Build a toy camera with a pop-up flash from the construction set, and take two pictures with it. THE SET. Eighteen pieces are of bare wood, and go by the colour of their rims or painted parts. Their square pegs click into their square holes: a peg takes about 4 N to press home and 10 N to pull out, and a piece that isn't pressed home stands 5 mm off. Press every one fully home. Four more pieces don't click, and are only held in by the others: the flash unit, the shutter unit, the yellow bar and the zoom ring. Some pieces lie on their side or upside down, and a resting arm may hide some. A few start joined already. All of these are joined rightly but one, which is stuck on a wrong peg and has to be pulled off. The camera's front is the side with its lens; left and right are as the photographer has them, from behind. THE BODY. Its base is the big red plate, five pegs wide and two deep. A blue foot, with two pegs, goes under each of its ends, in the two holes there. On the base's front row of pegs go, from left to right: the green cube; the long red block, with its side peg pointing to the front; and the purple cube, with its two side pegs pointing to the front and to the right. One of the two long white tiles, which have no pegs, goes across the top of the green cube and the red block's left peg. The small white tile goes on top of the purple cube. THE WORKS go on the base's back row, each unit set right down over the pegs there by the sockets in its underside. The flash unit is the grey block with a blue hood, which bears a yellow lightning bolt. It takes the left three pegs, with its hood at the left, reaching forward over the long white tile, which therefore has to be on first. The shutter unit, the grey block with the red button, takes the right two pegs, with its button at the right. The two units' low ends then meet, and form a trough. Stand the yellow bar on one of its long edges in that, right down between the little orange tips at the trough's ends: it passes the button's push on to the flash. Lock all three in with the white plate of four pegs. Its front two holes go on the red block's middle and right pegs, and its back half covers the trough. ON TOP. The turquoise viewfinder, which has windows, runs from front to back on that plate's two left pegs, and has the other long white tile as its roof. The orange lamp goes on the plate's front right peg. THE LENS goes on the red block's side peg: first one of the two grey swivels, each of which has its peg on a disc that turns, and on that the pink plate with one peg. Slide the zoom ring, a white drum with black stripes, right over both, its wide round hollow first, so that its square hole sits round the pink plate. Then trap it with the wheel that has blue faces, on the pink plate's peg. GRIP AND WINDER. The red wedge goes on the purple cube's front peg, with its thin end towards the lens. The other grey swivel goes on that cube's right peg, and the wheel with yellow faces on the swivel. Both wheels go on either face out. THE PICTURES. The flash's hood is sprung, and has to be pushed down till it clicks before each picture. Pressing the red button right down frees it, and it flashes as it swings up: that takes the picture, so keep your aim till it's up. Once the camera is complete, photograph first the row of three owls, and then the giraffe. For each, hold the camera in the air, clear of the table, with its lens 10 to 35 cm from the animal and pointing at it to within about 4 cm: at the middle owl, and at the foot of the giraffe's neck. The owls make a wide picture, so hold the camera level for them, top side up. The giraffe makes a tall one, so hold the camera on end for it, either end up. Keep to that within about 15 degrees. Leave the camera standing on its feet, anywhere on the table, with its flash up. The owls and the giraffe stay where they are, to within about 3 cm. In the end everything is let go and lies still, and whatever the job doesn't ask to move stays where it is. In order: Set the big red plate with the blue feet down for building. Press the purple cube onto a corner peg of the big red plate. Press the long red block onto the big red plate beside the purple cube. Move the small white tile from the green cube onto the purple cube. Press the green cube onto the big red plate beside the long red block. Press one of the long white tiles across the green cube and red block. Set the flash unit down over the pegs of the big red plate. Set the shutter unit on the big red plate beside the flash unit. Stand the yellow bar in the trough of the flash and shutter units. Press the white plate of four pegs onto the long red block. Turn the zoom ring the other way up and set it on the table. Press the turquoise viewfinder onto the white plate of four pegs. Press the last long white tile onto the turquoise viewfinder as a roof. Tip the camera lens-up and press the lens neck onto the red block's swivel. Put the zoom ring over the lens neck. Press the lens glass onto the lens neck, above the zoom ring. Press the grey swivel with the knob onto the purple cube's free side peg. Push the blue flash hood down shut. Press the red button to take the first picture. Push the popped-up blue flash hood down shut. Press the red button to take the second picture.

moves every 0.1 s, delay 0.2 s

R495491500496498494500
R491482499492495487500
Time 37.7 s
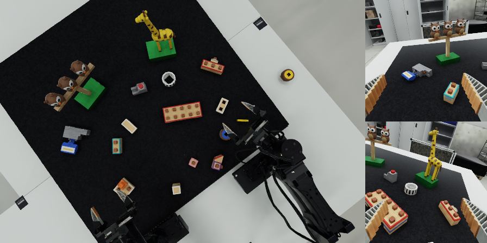C587 R544659266425508566562473574091 L437658193441501581581509558090

R485477501489493482493
R482476502490492481493
R480490503490491479500
R480500503489490478500
R480505505489490478500
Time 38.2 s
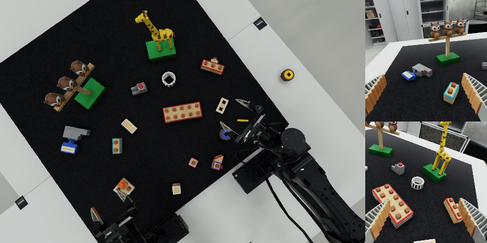C587 R538652267424529558552474582084 L437658193441501581581509558090

R479507506490490478500
R477510505491489478500
R476512505491488478500
R475516504491487479500
R475518504491487479500
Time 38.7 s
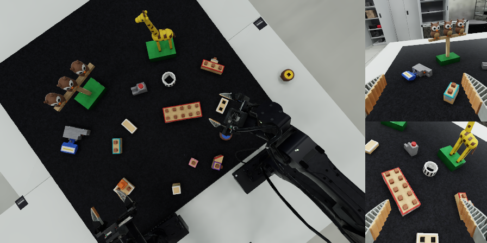C587 R528655271430559541533476591084 L437658193441501581581509558090

R475523502491486479500
R475524501491486480500
R476528499491486480500
R478532497490486480500
R486524495493489485500
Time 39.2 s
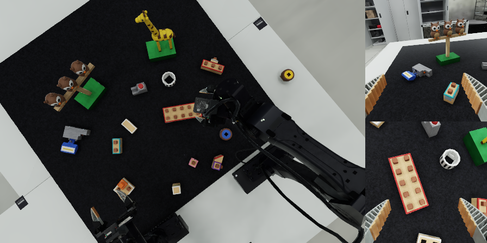C587 R515665275444580520512484598084 L437658193441501581581509558090

R489525494493489486500
R488528493493488486500
R486527494493489487500
R490529493493490488500
R495525491494491490500
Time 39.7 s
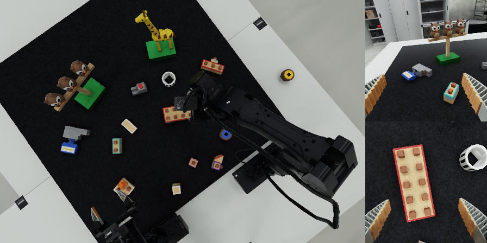C587 R506677276459591505496493600084 L437658193441501581581509558090

R495520492495492491500
R495517493496493492500
R497511494497495494500
R500509494497496495500
R501508494497496496500
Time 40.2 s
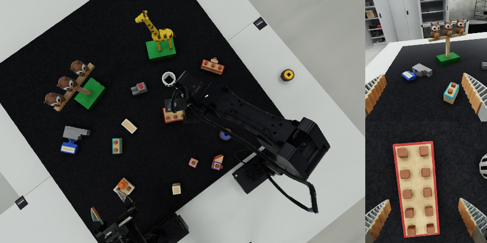C587 R501687275468595497488499599084 L437658193441501581581509558090

R500509494497496496500
R500509494497497496500
R499509494497497496500
R498508494498497497500
R498506495498497497500
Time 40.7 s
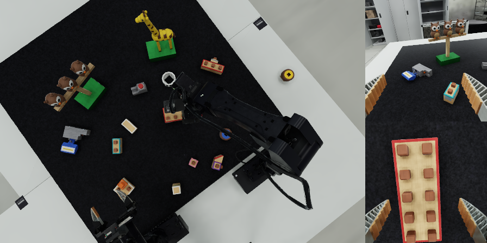C587 R501691275471595494486501599084 L437658193441501581581509558090

R499503495499497498500
R500501496499498498500
R500500497499498498500
R500500496499498498500
R500500496499498498500
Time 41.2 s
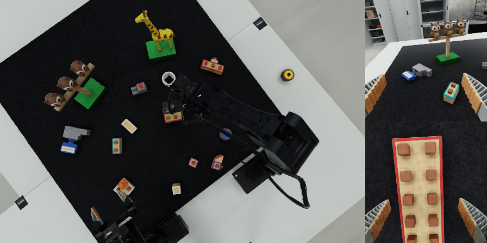C587 R501693274472596493485503599084 L437658193441501581581509558090

R500501497
R502501497
R503502498
R503501498
hold
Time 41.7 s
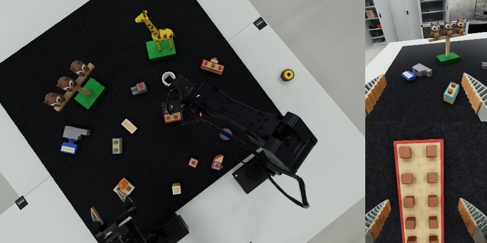C587 R500693274473596493483503599084 L437658193441501581581509558090

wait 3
R501502500
R502505499499500499500
R501511499
R500515498
R499516499
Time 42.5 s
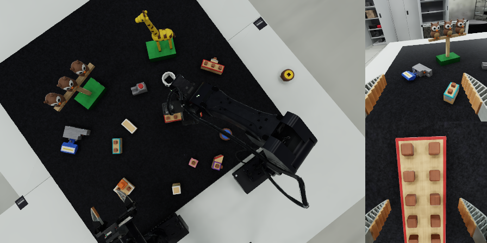C587 R501693273474596492483504598084 L437658193441501581581509558090

R499512499
R500512498
R500512498
R501514497
R501515497
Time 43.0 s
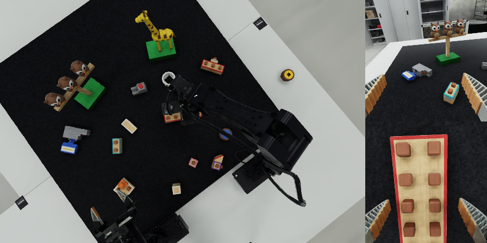C587 R500697273474596492483504598084 L437658193441501581581509558090

R501515497
R501512497
R501508497
R502506497
R502505498
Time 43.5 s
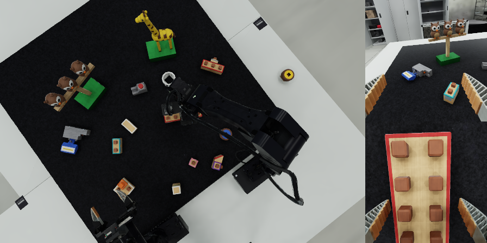C587 R499700273475596491483504598084 L437658193441501581581509558090

R502505498
R503505497
R503505498
R502504498
hold
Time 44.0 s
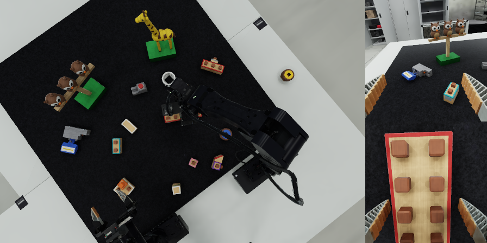C587 R500701273475596491482504598084 L437658193441501581581509558090

hold
hold
hold
hold
R500500499500500500460
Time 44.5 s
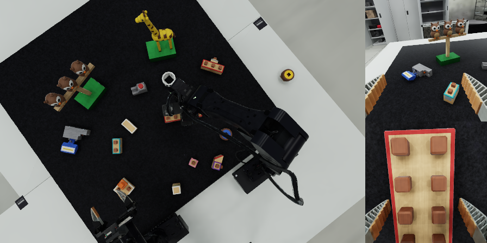C587 R500701273474596492483504598084 L437658193441501581581509558090

R500500500500500500460
R500500500500500500478
R500500500500500500479
R500500500500500500479
R500500500500500501479
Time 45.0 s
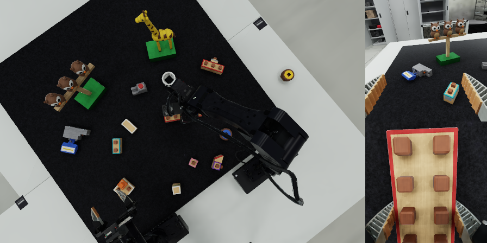C587 R500702273475596491483504598064 L437658193441501581581509558090

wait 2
R501490499
R502480499
R497469484500492500490
R492459468500484500490
R488458457501478501490
R485461456502476504490
R490470469502481504490
R493477470501481504490
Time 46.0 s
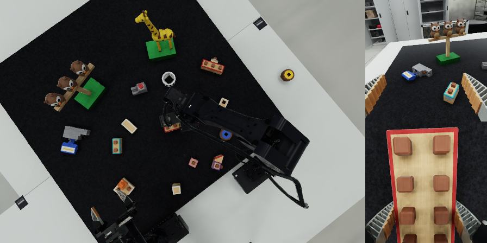C587 R498697262480597486469507595064 L437658193441501581581509558090

R494481466501480504490
R494481470501482505490
R496485469500482505490
R498488473500484504490
R498491475500485504490
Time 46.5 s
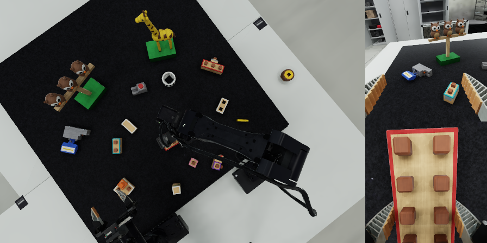C587 R496694248483597483447506585064 L437658193441501581581509558090

R496489480500487505490
R496491486499491505490
R495493492500493506490
R494495493500494506490
R493495493500495506490
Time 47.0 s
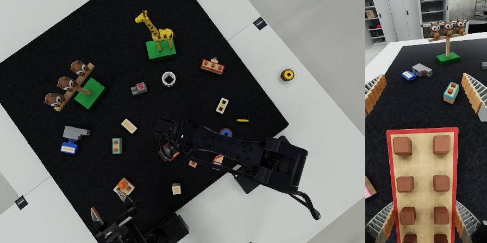C587 R497696240487597480436507576064 L437658193441501581581509558090

R492494494500495506490
R492493496499496505490
R493494497499497505490
R494497498499498504490
R494498498499498504490
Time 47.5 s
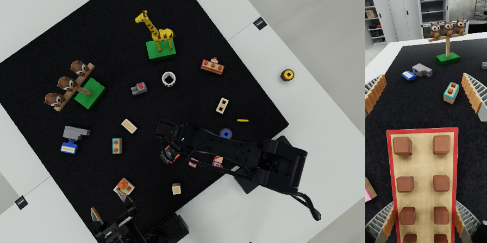C587 R497698238486597480432506574064 L437658193441501581581509558090

R495497498499498503490
R494496498499498503490
R495495498499498503490
R496495498499498502490
R496496497499498502490
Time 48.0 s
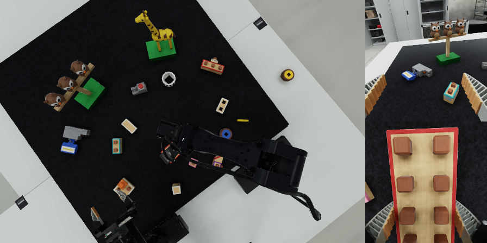C587 R496699238485597480432504573064 L437658193441501581581509558090

R496495497499498502490
R496495498499498502490
R497496499
R497496500
R497496501
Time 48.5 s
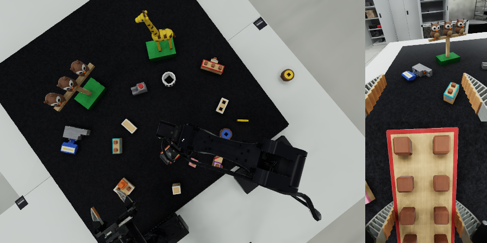C587 R496699238485597479431505572064 L437658193441501581581509558090

R497496501
R498496501
R498497501
R499497501
R499498501
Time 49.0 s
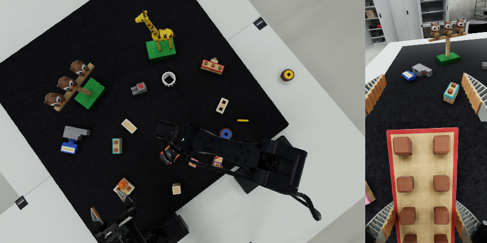C587 R495699237484596479431504572064 L437658193441501581581509558090

R499498501
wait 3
R501502499
R501505498
R501507497
R501509496
R503512495
R504514496
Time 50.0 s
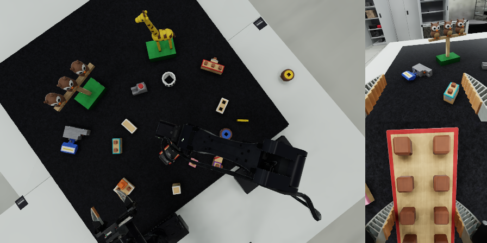C587 R495698237483596479431503572064 L437658193441501581581509558090

R504513497
R503511498
R504510497
R505510497
R505510497
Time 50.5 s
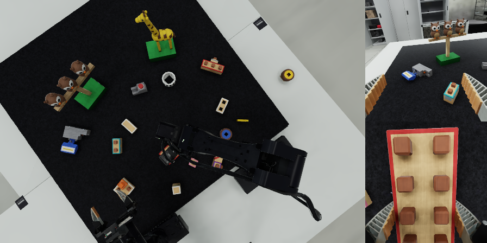C587 R494699237482596479430502572064 L437658193441501581581509558090

R505509497
R503507498
R502505499
R501503500
hold
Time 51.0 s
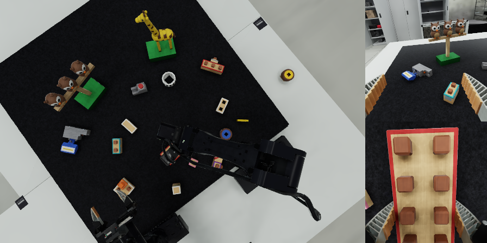C587 R495701236483596479431503572064 L437658193441501581581509558090

hold
hold
R501501500499500500521 L509495509497505495500
R501501501499500500521 L517490517494510490500
R501501500499500500517 L525486524491514486461
L527483526491514485461
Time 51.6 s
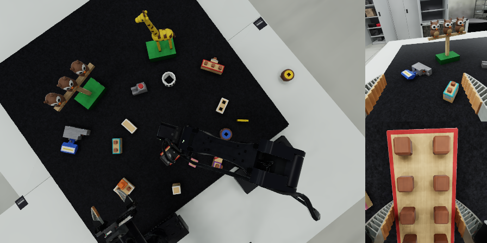C587 R495701236483596479431503572075 L438659194443505582582509556090

R503492501 L529490526490513485479
R503483503 L530497526488513484500
R504475503 L531501525486512485500
R503466504 L532501524485511486500
R500458517501505502500 L531502521486510489500
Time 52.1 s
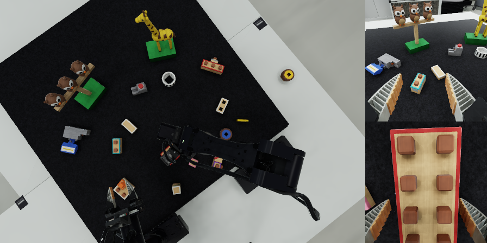C587 R496701236485596478431506572084 L449655206466527590593499536052

R501455528502510502500 L529503517488508490500
R502457534502513501500 L525503514489507492500
R507464538502516499500 L528503514488507493500
R510468540503518498500 L532503516487508493500
R511473536503517498500 L529502514489507494500
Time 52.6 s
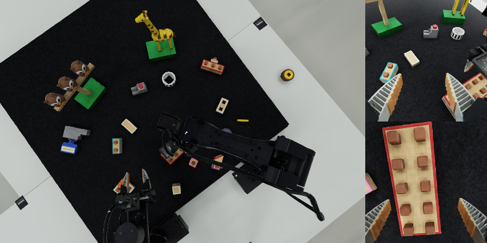C587 R497691244483596479438506578084 L462657215485548587597492521052

R512475537503518498500 L530504512488507495500
R512475538504519498500 L533506510487507496500
R510476536504517499500 L533504509489507497500
R512477537504517499500 L534505508489507498500
R514479536504518499500 L534508507488506499500
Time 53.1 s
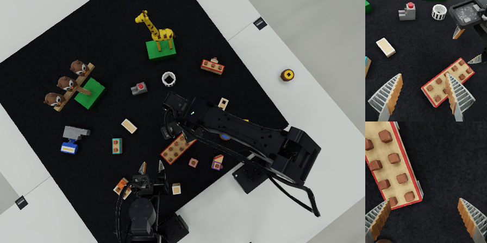C587 R501686258482597483458508590084 L475661222500564577599488510052

R514480535504517498500 L534508507488506499500
R515480536504518498500 L535509505487506500500
R516479536504518498500 L536510502487506501500
R518482536504518498500 L538511501487507501500
R514486525503513498500 L538513498487507502500
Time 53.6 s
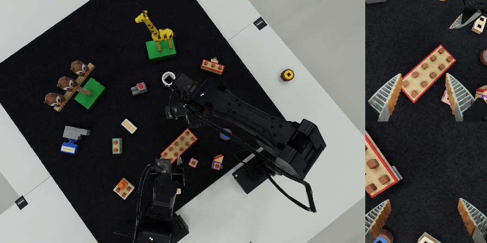C587 R507682271481598489479507598084 L490666226510576565599488499052

R508488514503507499500 L537515496487506503500
R503490506503503499500 L537515494488506504500
R500490504503501499500 L536516492488506505500
R500490504503501500500 L535517491489506506500
R500490504503501500500 L534518490489506506500
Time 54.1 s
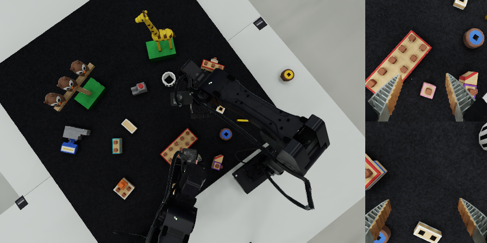C587 R511681278482598492492507599084 L507673226515586550599490488052

R500491503 L533519488489505507500
R500492502 L532520486490505508500
R499494501 L530520486491505508500
R499495500 L518513489493502506500
R499496500 L512511491494501505500
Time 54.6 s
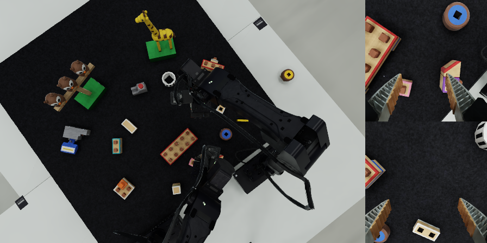C587 R511680279483598494493505600084 L523682223513592536597495478052

R499497500 L510510491495501505500
L513511491496502506500
L512512490496502506500
L507507493497501505500
L503506495497500504500
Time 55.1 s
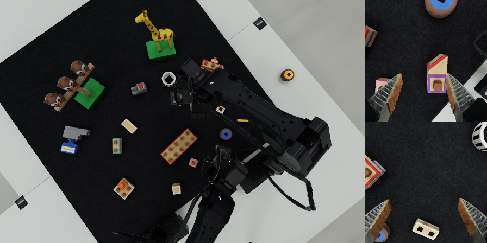C587 R511678279482598495493504600084 L531687220510595530596498473052

L502505496498500503500
L502506496498500503500
L503507495498500503500
L504508496498500503500
L504508496498501503500
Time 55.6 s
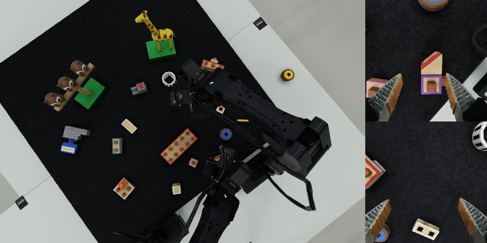C587 R511678279482598495493504600084 L533690218509596527596499472052

L503505497499500503500
L502502499
hold
hold
hold
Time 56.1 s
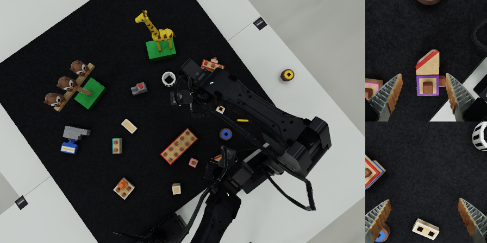C587 R511678279482598495493504600084 L534693217508596526596500471052

hold
hold
L498500498
L498500497
L498500498
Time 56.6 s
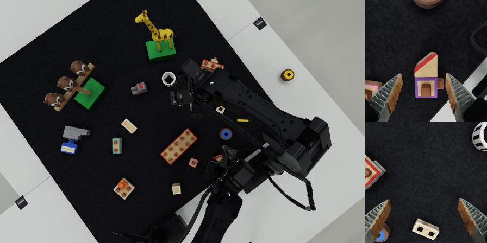C587 R511678279482598495493504600084 L535693218507596527596501471052

hold
hold
hold
hold
L502499499499501500500
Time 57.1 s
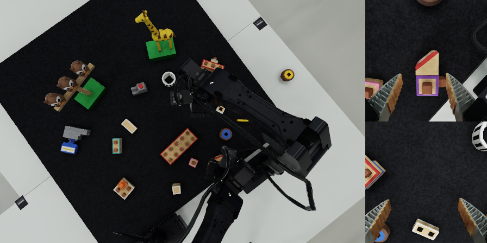C587 R511678279482598495493504600084 L534693217506596526596502471052

L505499498498501501500
L505499498
L503500497
L500507498
L499512499
L500516500
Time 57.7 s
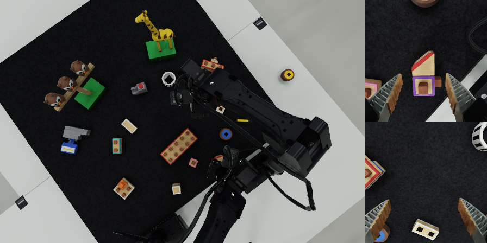C587 R511678279482598495493504600084 L535692217506597525596502470052

L500516500
L499513500
L498512500
L498512500
L498514500
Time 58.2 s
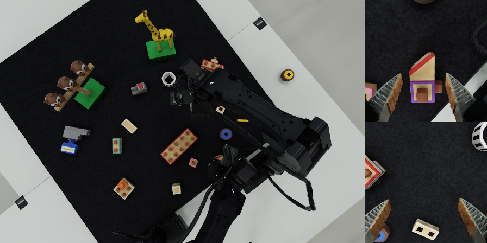C587 R511678279482598495493504600084 L536696218505597524595503470052

L498515499
L498512499
L497509499
L497506499
L497506498
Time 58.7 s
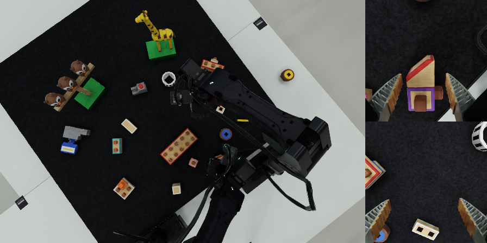C587 R511678279482598495493504600084 L536699218505597524595503470052

L497506498
L496506498
L497505498
L499503498
hold
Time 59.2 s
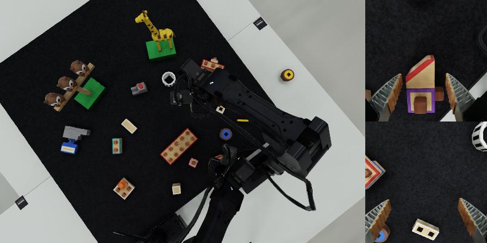C587 R511678279482598495493504600084 L536700218505597524595503470052

hold
hold
hold
R503494514500503498500 L500500500500500500460
R505489528500506497500 L500500500500500500460
